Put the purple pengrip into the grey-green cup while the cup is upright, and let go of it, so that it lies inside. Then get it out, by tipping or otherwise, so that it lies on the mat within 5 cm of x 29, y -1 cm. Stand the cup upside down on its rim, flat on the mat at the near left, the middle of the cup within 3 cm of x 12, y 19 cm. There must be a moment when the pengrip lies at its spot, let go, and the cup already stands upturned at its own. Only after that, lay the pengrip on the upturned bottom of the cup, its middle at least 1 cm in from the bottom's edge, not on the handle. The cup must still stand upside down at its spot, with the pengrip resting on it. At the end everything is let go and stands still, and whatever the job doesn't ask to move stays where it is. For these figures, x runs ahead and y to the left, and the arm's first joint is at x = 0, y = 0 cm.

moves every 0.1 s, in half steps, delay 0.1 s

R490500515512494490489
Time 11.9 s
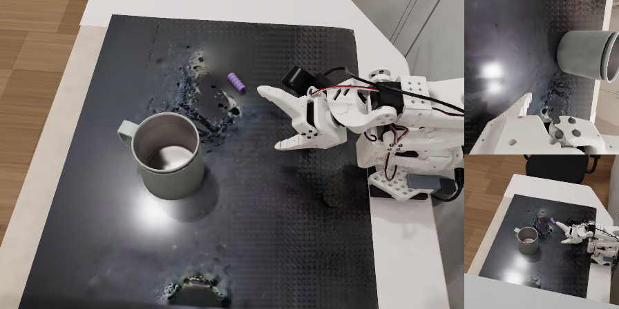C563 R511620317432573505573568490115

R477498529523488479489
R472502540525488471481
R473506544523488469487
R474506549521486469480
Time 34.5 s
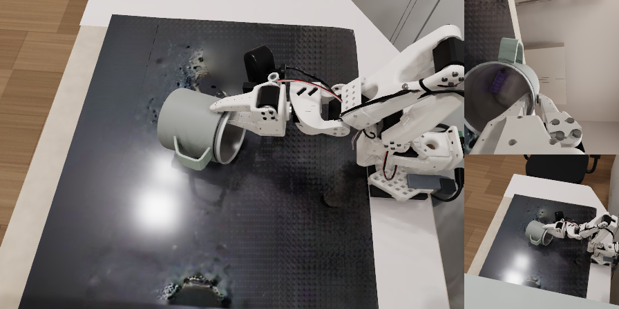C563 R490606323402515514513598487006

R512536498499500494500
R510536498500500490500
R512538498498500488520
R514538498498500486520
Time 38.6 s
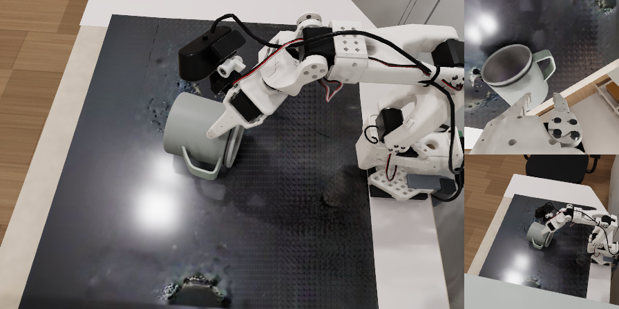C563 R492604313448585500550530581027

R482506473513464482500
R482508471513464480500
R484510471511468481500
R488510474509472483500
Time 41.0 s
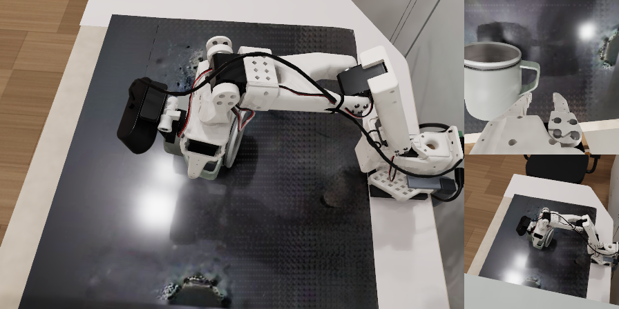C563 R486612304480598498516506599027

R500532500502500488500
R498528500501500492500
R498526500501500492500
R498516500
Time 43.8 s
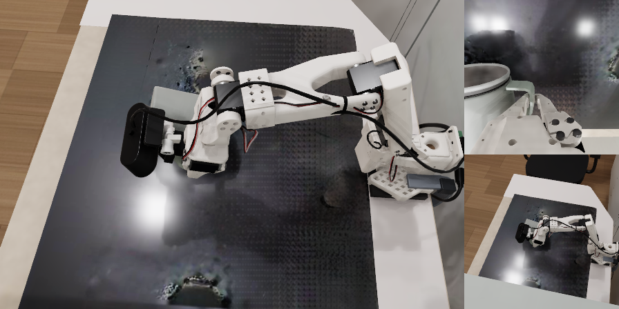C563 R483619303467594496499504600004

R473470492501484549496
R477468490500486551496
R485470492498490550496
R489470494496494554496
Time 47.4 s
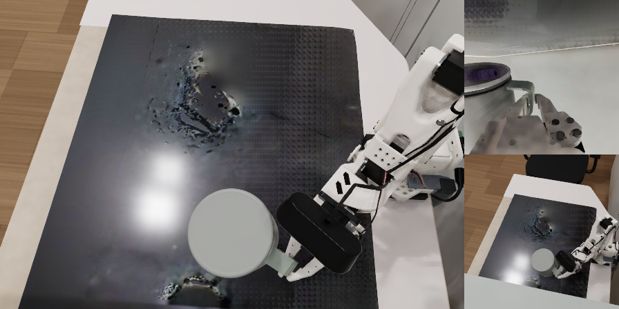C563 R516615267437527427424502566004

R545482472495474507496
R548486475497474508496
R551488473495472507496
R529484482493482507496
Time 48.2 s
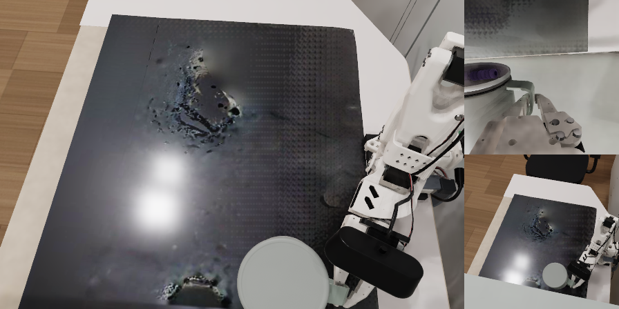C563 R531616261459530414410500543004

R518486491493490507496
R516488490493490507496
R516486490493490507496
R516486490491490507496
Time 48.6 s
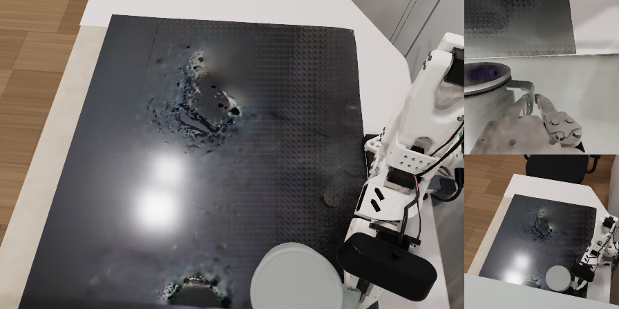C563 R534617261465531412407500537004

R511486492491492505496
R505486493491496505496
R503484492491498507496
R501484492491498507496
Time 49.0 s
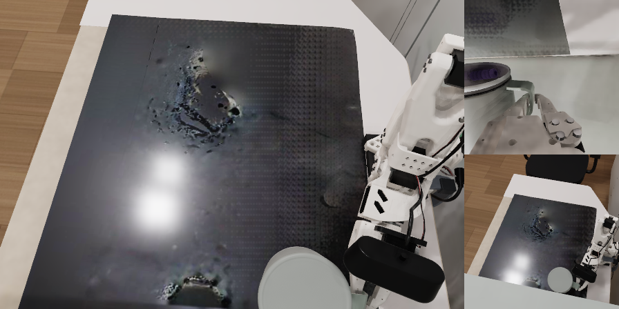C563 R536617260467531411406499534004

R501482494491498507496
R501482494491498505496
R501482492491498507496
R499486494493498505496
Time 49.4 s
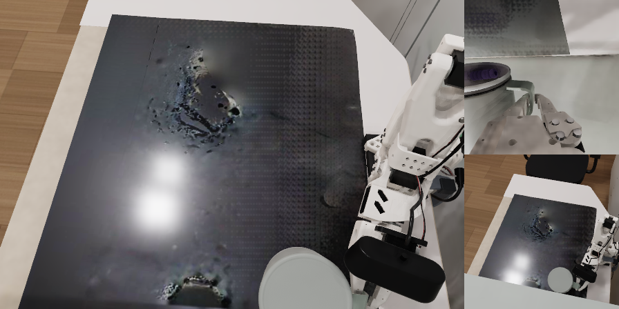C563 R536617260467531411406499534004

R501490496493500503496
R500492498
R500494498
hold
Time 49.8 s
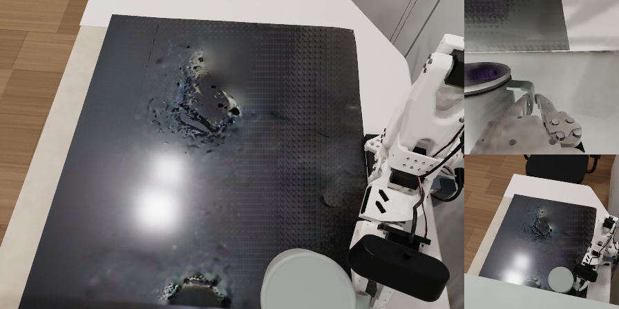C563 R536616260468528410406498533004

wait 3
R469500505500516500496
R438500511498530502496
R446502510500526502496
R445508518500528500496
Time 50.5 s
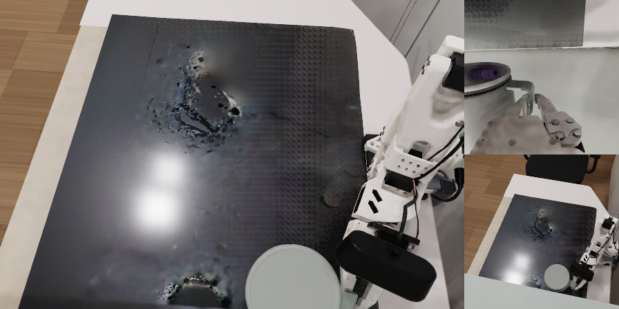C563 R531615260459525412409498542004

R434506524500532500496
R442504521500528500496
R448504524500526500496
R447504526498528500496
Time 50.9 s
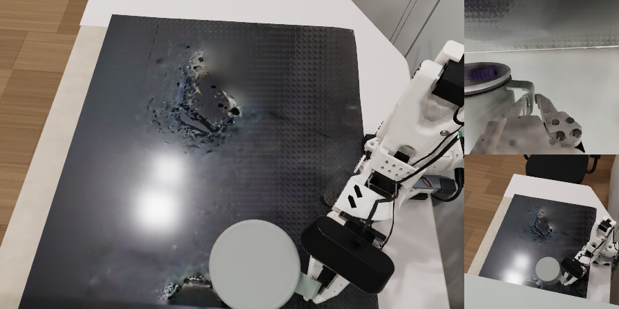C563 R521615263445525420417498556004

R445502530498528502496
R467504519500518500496
R475504518500514500496
R473502518498514500496
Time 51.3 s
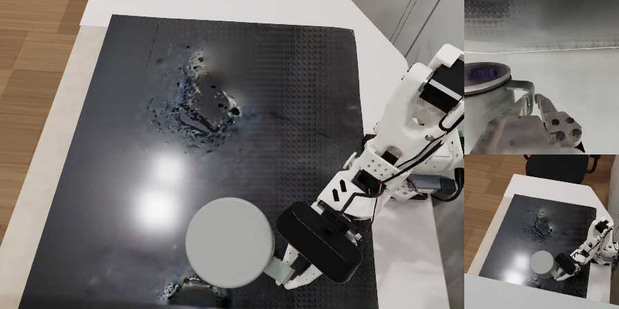C563 R513616266435524428425498567004

R473502520498516500496
R477504519500514500496
R479502515500512500496
R481502515500510500496
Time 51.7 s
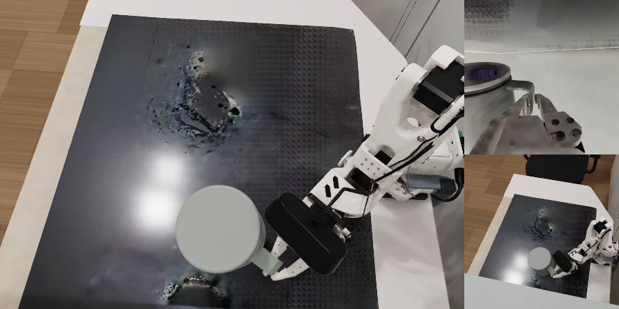C563 R509616269430523433430498572004

R481502515498510500496
R481504515500510500496
R484502514500510500496
R491502509498506500496
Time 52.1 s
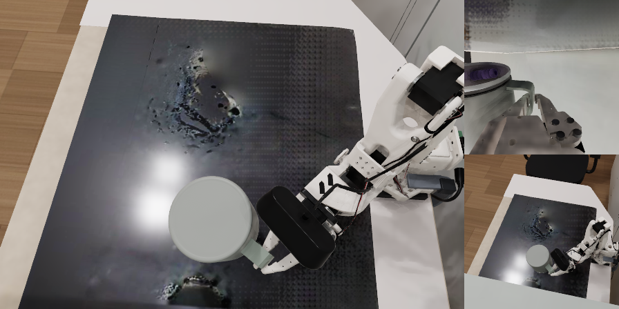C563 R507616271426523436434498575004

R493502507
R495502505
R495502505
R495502507
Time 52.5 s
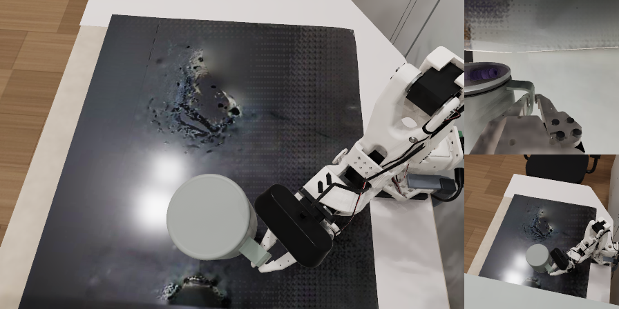C563 R506616271426522437435498576004

R495502505
R497502504
hold
hold
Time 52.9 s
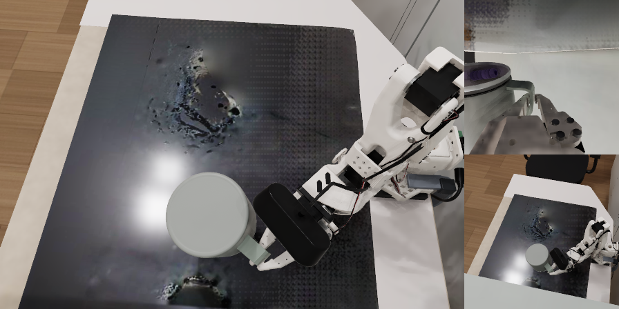C563 R506616272425522438436498576004

hold
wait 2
R477502521497514504496
R453502541495526505496
R457506540497526504496
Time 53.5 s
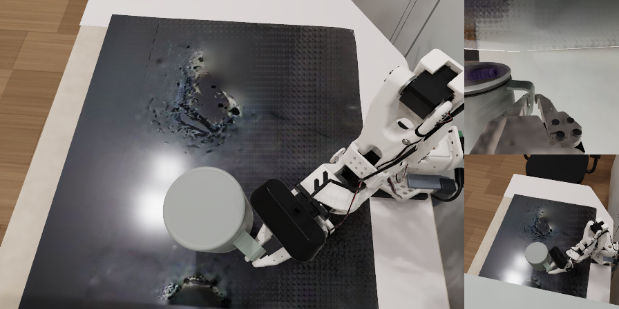C563 R503616274421519442440498580004

R461506543495524503496
R456506550495528505496
R462508547497524504496
R466508549497524506496
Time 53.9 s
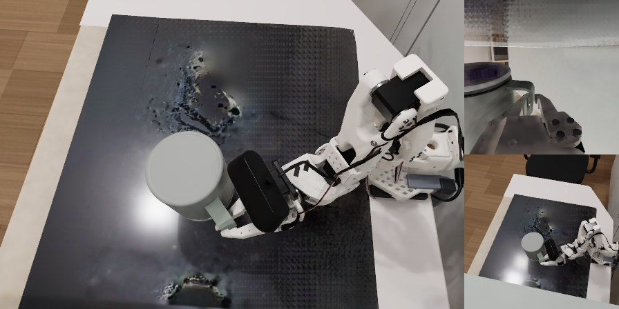C563 R494616283411514457456499590004

R465506557495528507496
R467506554497524504496
R473508557497526504496
R473506561497526506496
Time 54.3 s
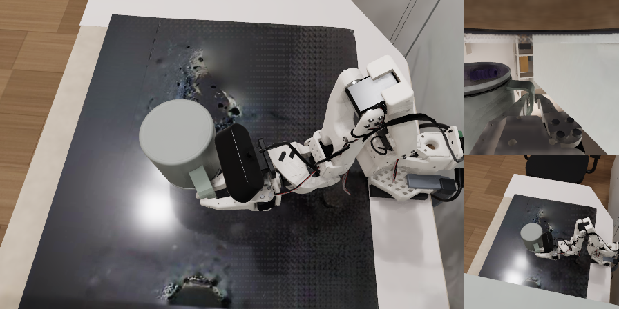C563 R487617293404509473472500596004

R475506559497524506496
R485530530500514502496
R493552507
R500544498
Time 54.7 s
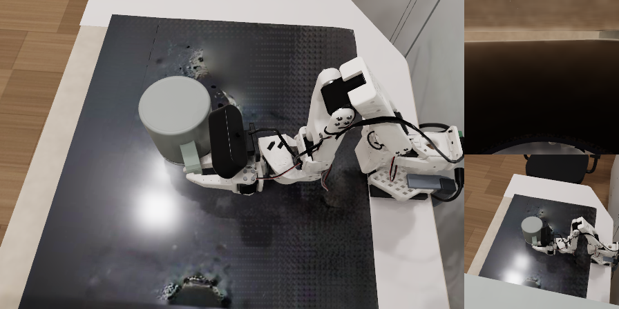C563 R482619302401503485485501599004

R504522499501500494496
R504474499499500506496
R508448499498500514496
R494456497497498518496
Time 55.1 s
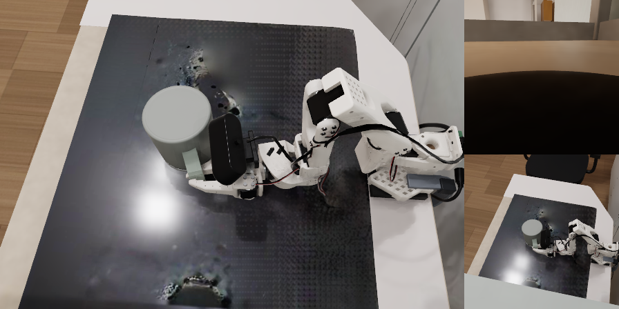C563 R483622302401504485485501599004

R481480493498498516496
R504494499500500500496
R534496503502500486496
R512496500501500496496
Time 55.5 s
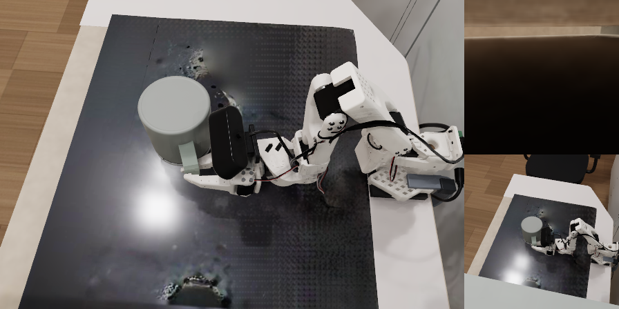C563 R483618302401500485485501599004

R473496494498498514496
R484498496499498508496
R514502500501500492496
R518486489502494490496
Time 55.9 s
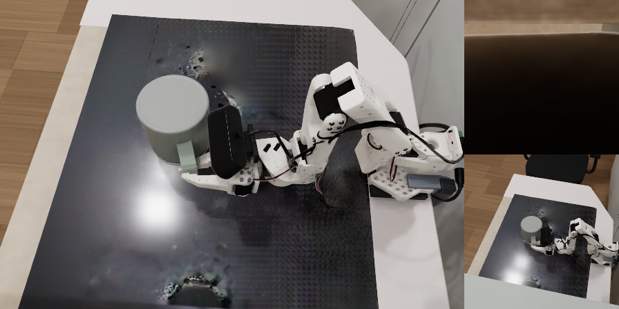C563 R482618302401498485485501599004

R510466475501490494496
R517474452503480494496
R527492427503470490496
R524502439502474490496
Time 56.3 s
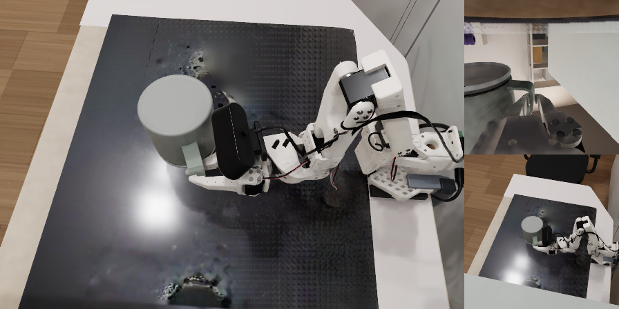C563 R484614297402503479479501598004

R527502443503474492496
R531502446503474490496
R533502444503474490496
R522502463503482496496
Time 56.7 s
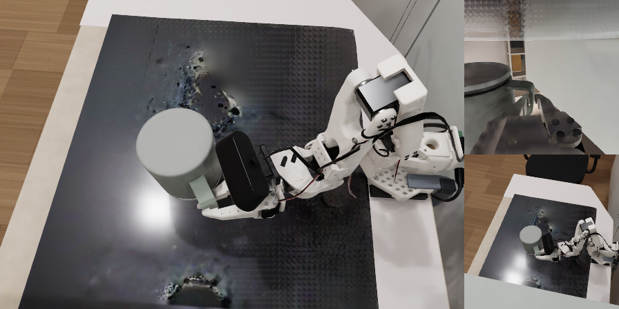C563 R489615287407509464463501593004

R518500472503486496496
R520502473503486494496
R523504471503486494496
R520502475503486496496
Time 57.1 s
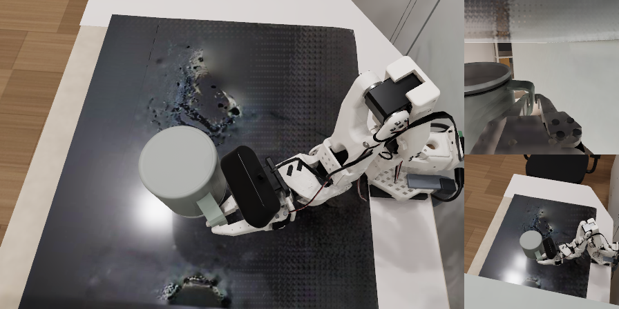C563 R492615282411511456456501590004

R517502478503490496496
R515502480505490497496
R515504480503490494496
R515502482503490496496
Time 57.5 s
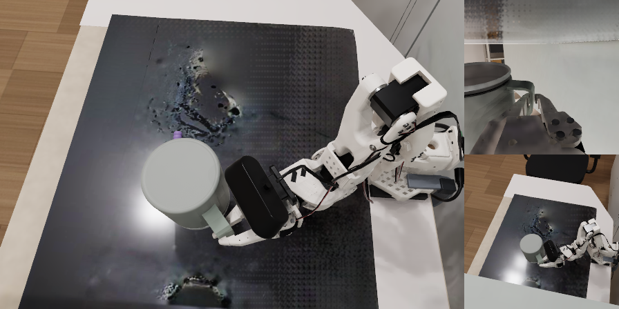C563 R494615279413512452451501587004

R515502484503492496496
R512500490502494498496
R509502493
R507502495
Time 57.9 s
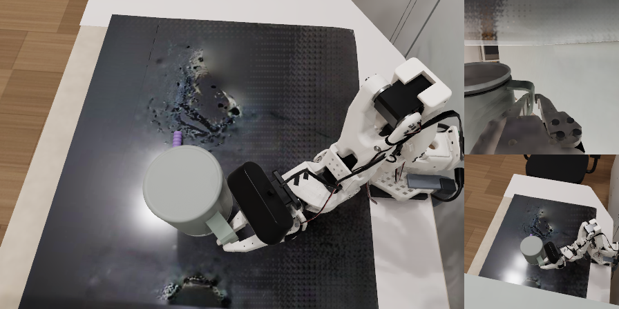C563 R496615277415513449449501586004

R505500495
R507500493
R507502493
R505504497
hold
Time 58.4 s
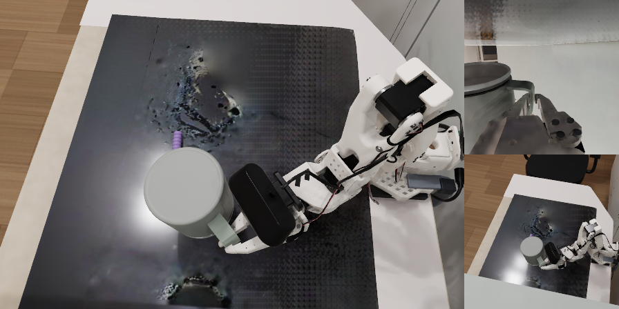C563 R496615276416513448448501585004

hold
hold
hold
R525500480502488498496
R548500461503474496496
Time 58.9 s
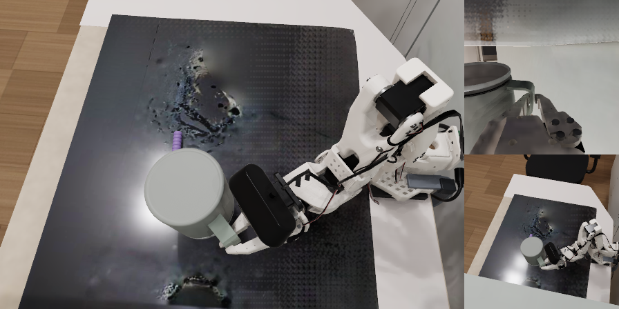C563 R497615276416515447447501585004

R549498457503472496496
R553496460502472498496
R561496461502470498496
R554498466503472496496
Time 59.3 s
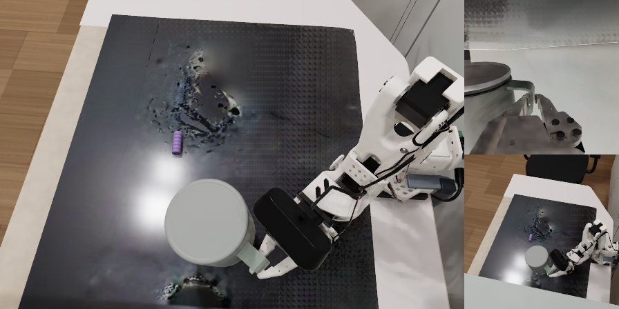C563 R508615268428518433432501573004

R555496470503474496496
R563498473503470496496
R556498476502474498496
R558496481502472498496
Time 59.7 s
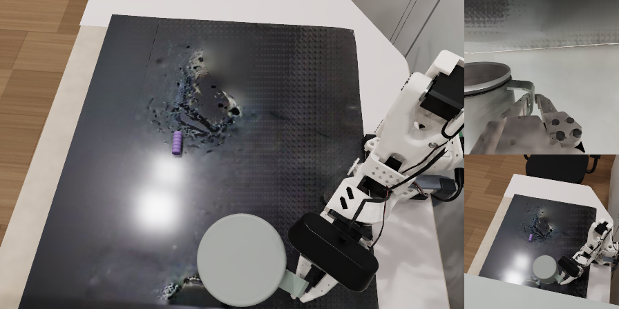C563 R519615262443522420419501558004

R567496484503470496496
R557498486500474498496
R548504489500476500496
R548514493502478498496
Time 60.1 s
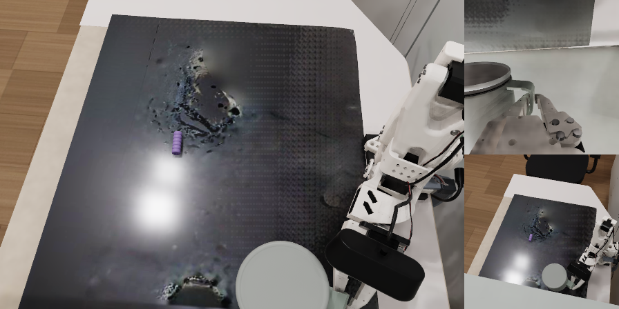C563 R531615259459525412409501542004

R537512496502484498496
R516528500505494497496
R502534500
R500534500507500497496
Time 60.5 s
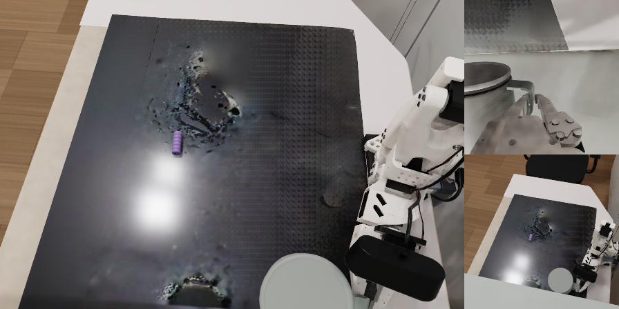C563 R536618259468524408406501533004

R500530502509500497496
R500522500
R498518500
R500520502509498505514
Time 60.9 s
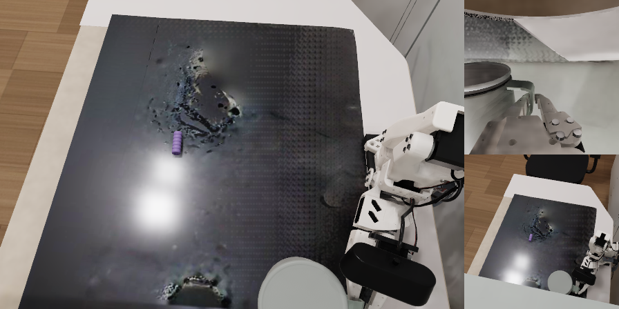C563 R536622258468525409406501533004

R499522504514496512510
R501524504518494517515
R501528506517494519509
R501526506514496512506
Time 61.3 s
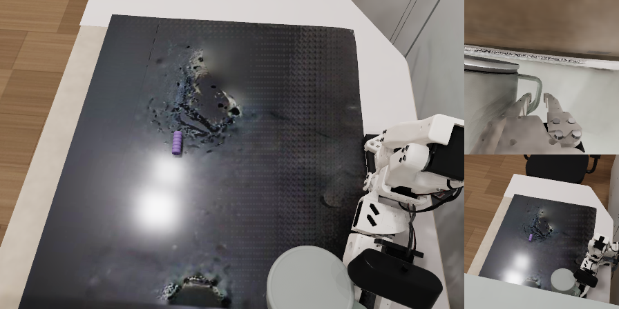C563 R536623258468524408405487530017

R501520506510500502500
R501516506509500495500
R501514506509502495500
R501516508509502495500
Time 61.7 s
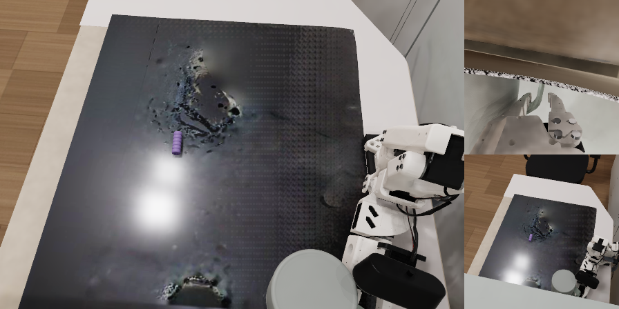C563 R536624257468524408406481528021

R501512506507502497500
R501512506507500497500
R499506504
R500504502
hold
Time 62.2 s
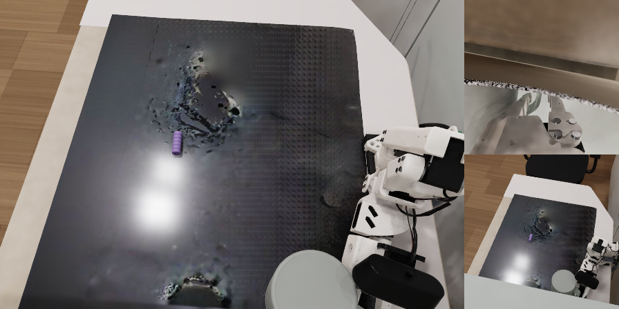C563 R536625258468526409406481527021

hold
R502504510516498498500
R507508521533498499500
R507496523535496499500
R505488521531496499500
R504476515529496496500
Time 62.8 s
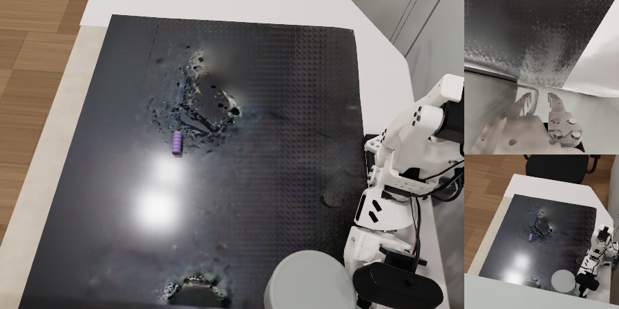C563 R538628262472549418404479521021

R502474510521498497500
R504462513523498493500
R501428508528502488505
R496394497529506484505
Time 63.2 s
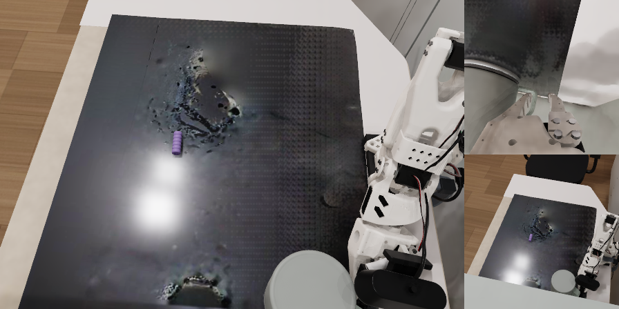C563 R539627266476567430403481515021

R483376491523516481506
R475382492519526479500
R464424495511534479500
R460464498509538481500
